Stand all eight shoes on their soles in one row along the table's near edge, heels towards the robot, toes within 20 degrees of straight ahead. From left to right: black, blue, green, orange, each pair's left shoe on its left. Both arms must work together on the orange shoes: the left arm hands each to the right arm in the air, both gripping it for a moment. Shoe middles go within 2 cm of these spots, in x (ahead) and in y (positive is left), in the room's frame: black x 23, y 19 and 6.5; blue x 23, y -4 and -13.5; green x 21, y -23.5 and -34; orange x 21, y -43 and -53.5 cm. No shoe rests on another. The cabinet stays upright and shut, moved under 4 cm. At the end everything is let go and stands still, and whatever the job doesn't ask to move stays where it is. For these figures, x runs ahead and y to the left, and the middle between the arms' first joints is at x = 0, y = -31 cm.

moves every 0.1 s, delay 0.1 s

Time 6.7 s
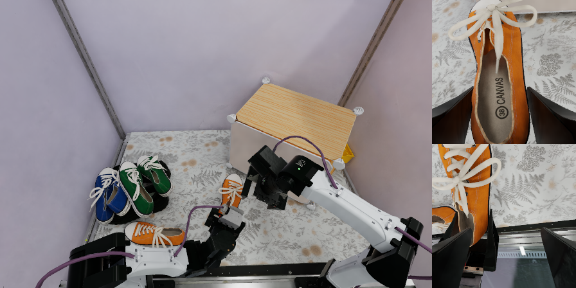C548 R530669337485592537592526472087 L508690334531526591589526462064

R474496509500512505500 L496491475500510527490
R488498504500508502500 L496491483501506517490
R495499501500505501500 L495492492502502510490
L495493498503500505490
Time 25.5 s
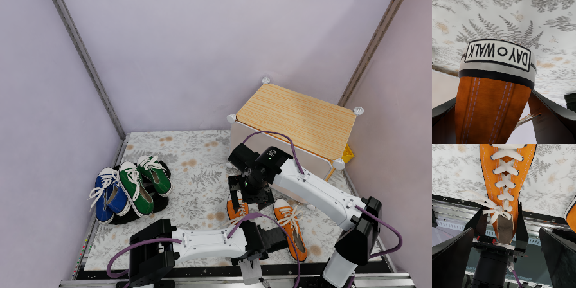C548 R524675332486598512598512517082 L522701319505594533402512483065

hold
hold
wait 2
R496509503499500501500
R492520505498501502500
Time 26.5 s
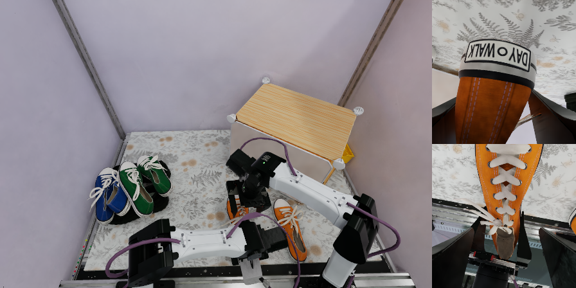C548 R523687331487599506598512517082 L522700319506594533402512483065

R488541504496501501500
R489535503
R490529502
R491527501
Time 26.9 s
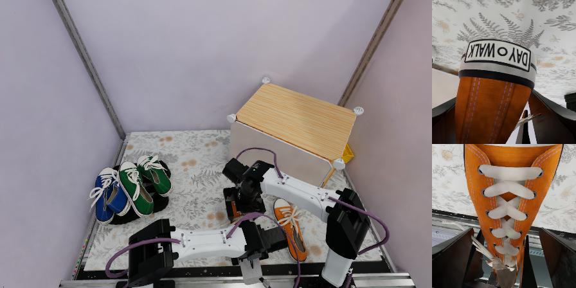C548 R521696331487599504598512516082 L522700319506594533402512483065

R494519501499500500500
R497512500498500499500
R498507500
R498506499
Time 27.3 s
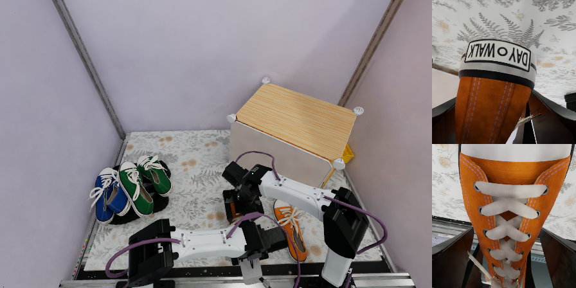C548 R521700332486599504598513515082 L522700319506594533402512483065

R498506499
R498506499
R498506499
R499506499
R499505499
R498502500
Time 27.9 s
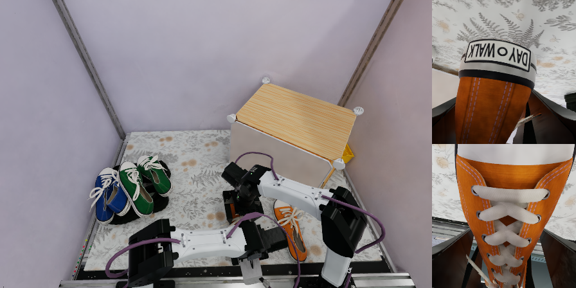C548 R521702331487599503598512515082 L522700319506594533402512483065

R498499500
R498498501
R498497501501500500460
R499497501501500500460
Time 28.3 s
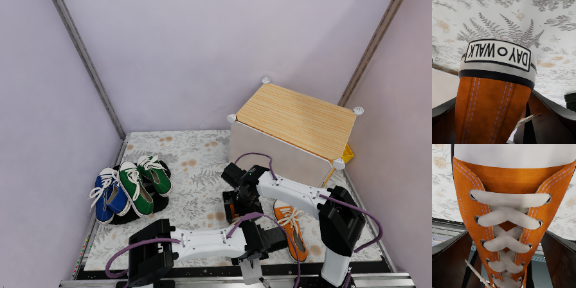C548 R521703331488599502598512515078 L522700319506594533402512483065

R499498500500500500460
R499498501501500500460
R500498501501500500460
R500498501
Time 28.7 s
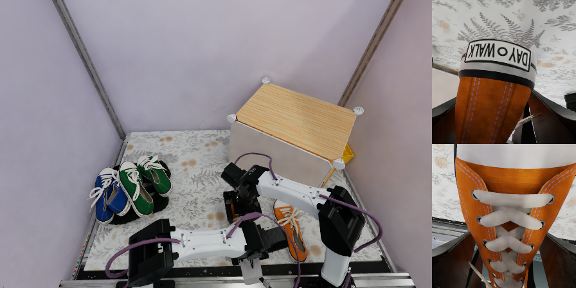C548 R521702331488599502598512515074 L523700320506594534402513483065

R499498501
R499498500
R499498500
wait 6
L499501500500500500522
L499501500500500500522
L499501500500500500521
hold
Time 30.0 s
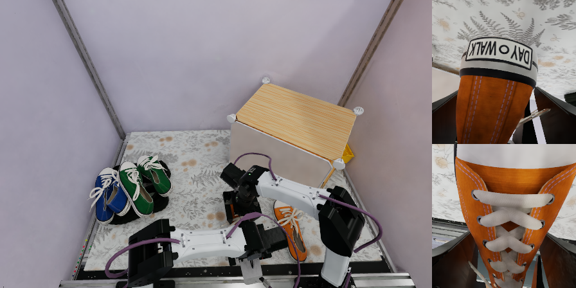C548 R520702331488599502598511515074 L522700320506594534402513482085

R502499502 L500502499
R502499502 L500502499
R501499502 L500502499
R501499502 L499493493
L498484486
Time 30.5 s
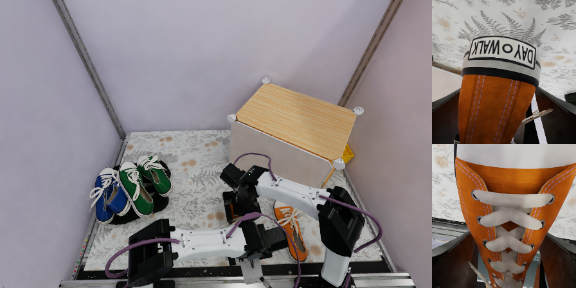C548 R520702331488599502598511515074 L523700320506594534402513482086

R505508505 L495466475
R509517509 L492449466499497500500
R529522502501502501490 L476437474500481495500
R549527492502503500490 L456434484499465491500
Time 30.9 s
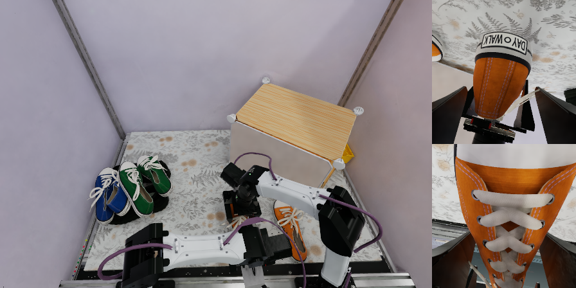C548 R520703332487599504598512514074 L524691313509594534403515484086

R559525483502503499490 L433452508498447488500
R554514483504502501490 L421467525498436486500
R536508493506500503490 L418481537498429485500
R526509497505499502490 L418489540497426484500
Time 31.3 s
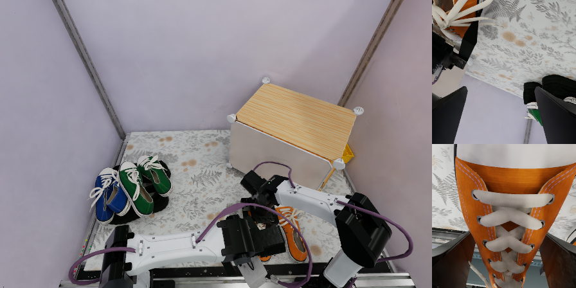C548 R538710327488599504599511508074 L510674313509592537422530445086

R515510499503498500490 L421496538497427484500
R509510499 L424497537497428483500
R506508498 L429496538498429481500
R505507498 L433496539499430480500
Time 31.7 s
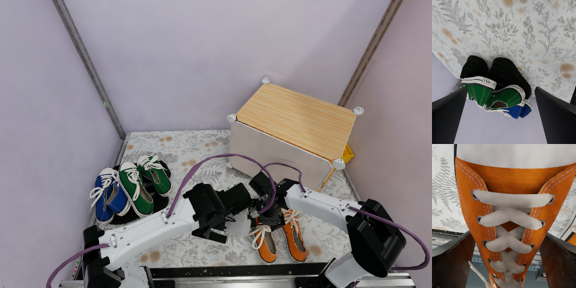C548 R541710328486599507599513508074 L486670328499591540486540409086

R506507497 L439495540500431479500
R506506497 L446493543501433477500
R504504498 L454489548504434475500
R502501500 L459490553505434475500
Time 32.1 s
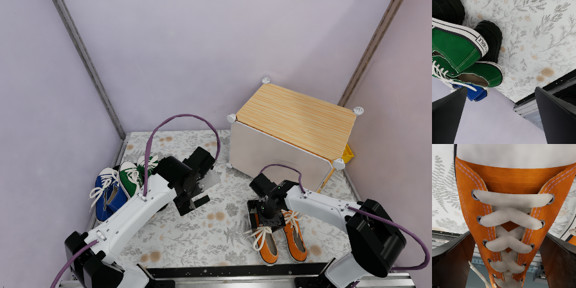C548 R542712327487599506599513509074 L463666341488591540556539427086

R501500501 L462494557505434476500
L463495560506434475500
L464494561507433475500
L463494561508433475500
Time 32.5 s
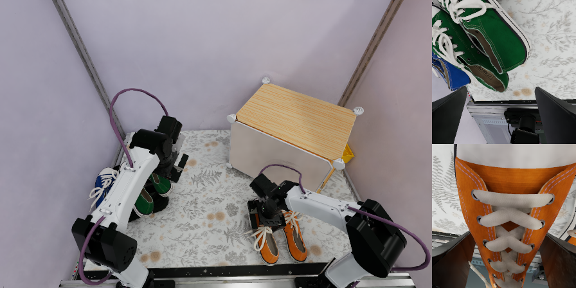C548 R543712327487599507599512510074 L447662359481590539595527483086

L466499557507436476500
L468506552506439477500
L479525533502454482500
L489539519500468486500
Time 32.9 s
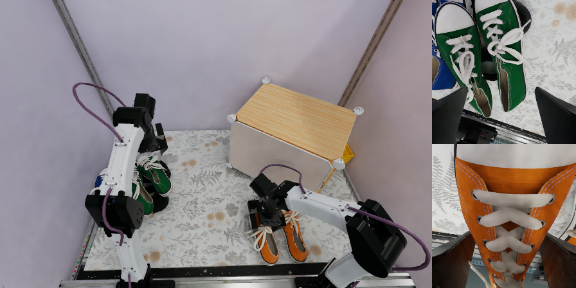C548 R543712327487599507599512510074 L433660378476590537589506545086

L499541505498482491500
L503533507501490494500
L504512511506495496500
L504498511508497497500
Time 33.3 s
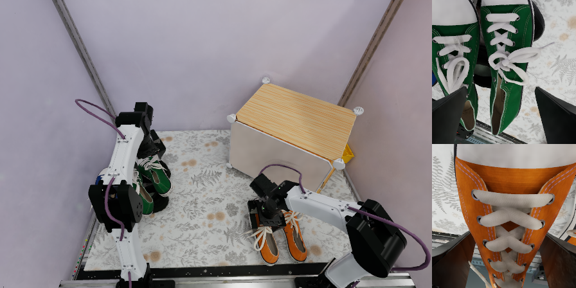C548 R543712327487599507599512510074 L430673379475594525579504561086

L503493509507498497500
L503495506505498497500
L503498505503499498500
L503499504503499498500
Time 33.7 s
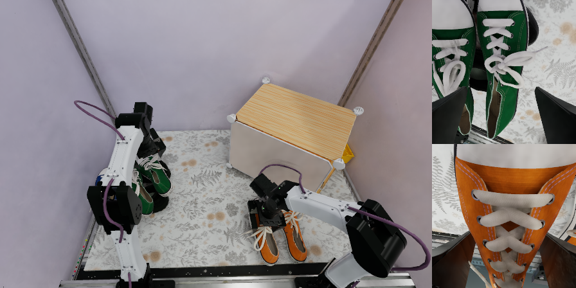C548 R543712327487599507599512510074 L430672380476593529578501562086

L502500503
L502500502
hold
hold
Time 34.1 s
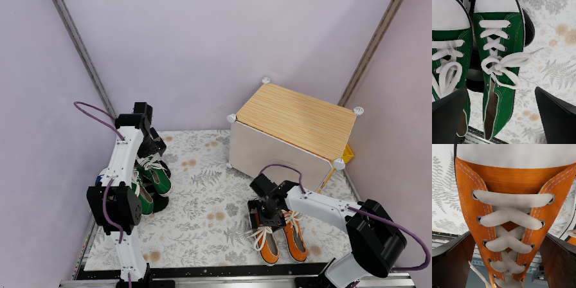C548 R543712327487599507599512510074 L431672381477592531578498563086

hold
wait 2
R506507506500499501490 L503511499500501500500
R512514512501499502490 L507523499500502499500
R513521512 L509535497
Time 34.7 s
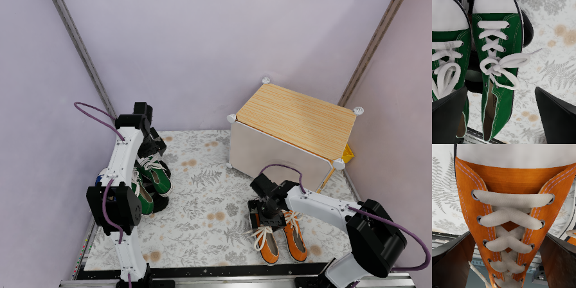C548 R544712328487599507599512509074 L431674381477592531578498563086

R509525509 L509540500500502499500
R501520504500496501490 L509537503
R498516503499496501490 L508532506503501499500
R496512502499497501490 L506525506504500500500
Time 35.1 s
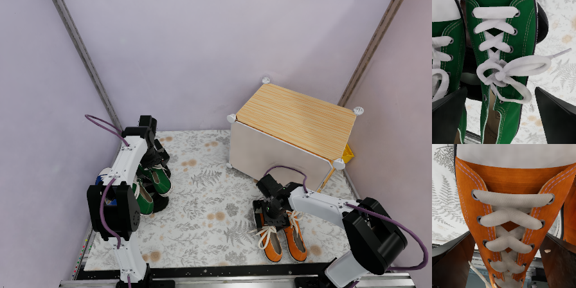C548 R548717330488599508599512508074 L433687377478594527578500562086

R496511502499497501490 L504520505504500500500
R497511500 L502511504503500500500
R498512499 L500504503
R498510499499498501514 L498500502501500500492
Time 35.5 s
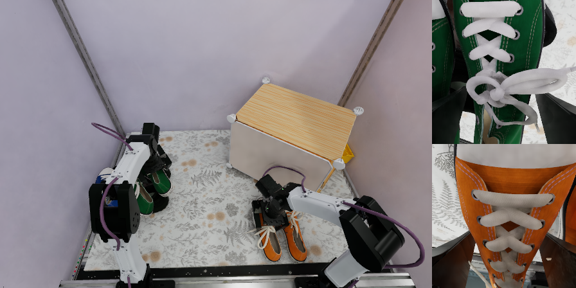C548 R548719330487599509599512508074 L434693377479593528578499562086

R498509499499498501513 L497500500501500500492
R497507499499498501513 L498501499500500501486
R498507499 L500501498500500501491
R498507498 L500501499499500501494
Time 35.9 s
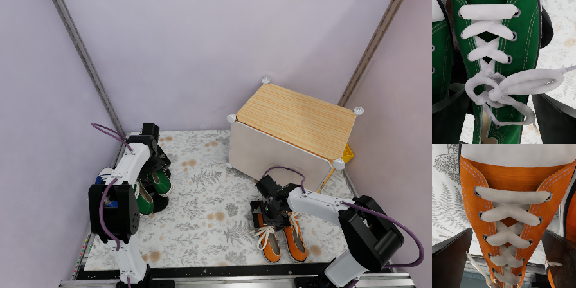C548 R547719331487599510599512509086 L434693378479593530578498562074

R498507498498498500500 L498501499
R499507497498498500500 L498501499
R500506497498498500500 L498501499
R500504497 L499501499499500501460
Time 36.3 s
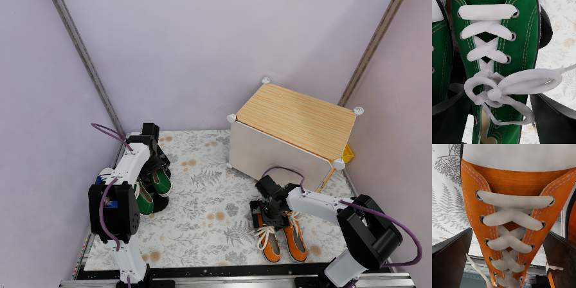C548 R547720331486599509599513509086 L434693378479593530578498562071

R500502499 L498501499499500501460
L498501499499500501460
L498501499
L499501499
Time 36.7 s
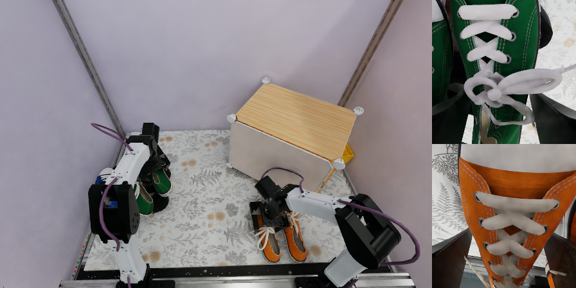C548 R547721330486599508599513511086 L434693378479593530578498562071

hold
L499501499
L498501499
L498501499
L498500499
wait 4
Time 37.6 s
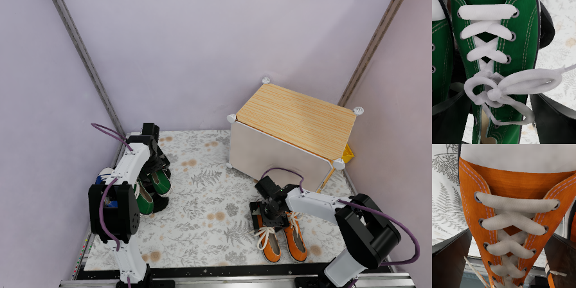C548 R547721330486599508599513511086 L434693378478593529578498562071

R501489500 L501490502
R503478500 L503479504
R508458497501502499500 L509463504501501501490
R511439496503503499500 L515449504503502501490
R522426486509507497500 L536458490508507505490
R535426473512511493500 L554475474511511507490
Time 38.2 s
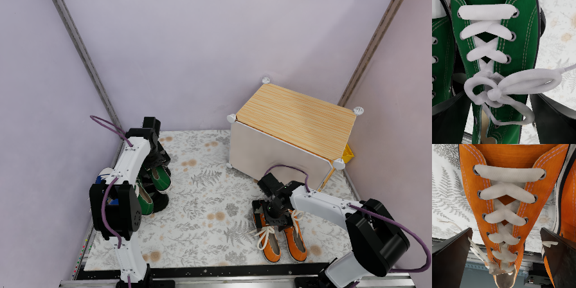C548 R549712329486599508599513510086 L436685378477593529579501561071

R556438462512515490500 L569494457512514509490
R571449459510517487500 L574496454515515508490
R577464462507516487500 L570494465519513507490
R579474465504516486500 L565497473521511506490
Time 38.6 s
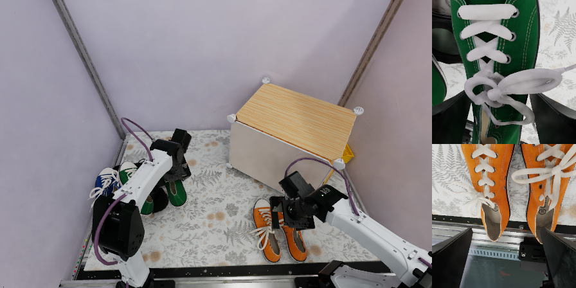C548 R561691322488596526599512501086 L458686363473590534590510543071

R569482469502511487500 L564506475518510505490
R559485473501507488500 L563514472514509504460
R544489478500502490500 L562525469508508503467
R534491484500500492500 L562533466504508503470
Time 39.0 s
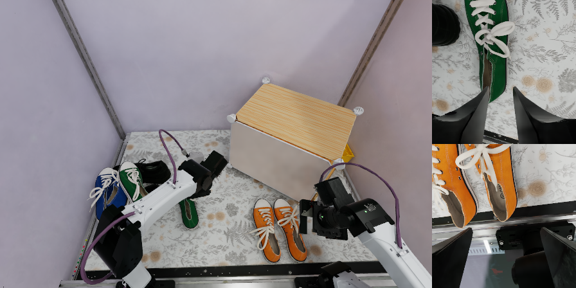C548 R581684315499594533599506485086 L480686352474582551595513527023

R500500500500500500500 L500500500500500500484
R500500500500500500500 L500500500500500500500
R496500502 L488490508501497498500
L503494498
